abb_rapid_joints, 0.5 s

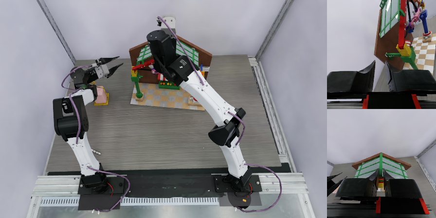R joints 46 123 145 -38 53 13, 466 -6 399, 98 -12 -18, -12 -99 0, 10. L joints 8 117 72 74 70 12, 510 221 258, 43 -89 16, -65 -43 -63, 29. Camera -162 7 966, 50 1 -87, -1 -100 -2
T_ROB_R: MoveAbsJ [46.5,122.7,145.2,-38.2,52.6,12.7], vmax, fine, tool0;
T_ROB_R: g_MoveTo 9.9;
T_ROB_L: MoveAbsJ [7.6,116.6,71.8,74.3,70.5,11.9], vmax, fine, tool0;
T_ROB_L: g_MoveTo 29.3;

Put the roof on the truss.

T_ROB_R: MoveAbsJ [47.0,117.2,132.1,-27.1,53.5,10.0], vmax, fine, tool0;
T_ROB_R: g_MoveTo 0.0;
T_ROB_L: g_MoveTo 30.0;
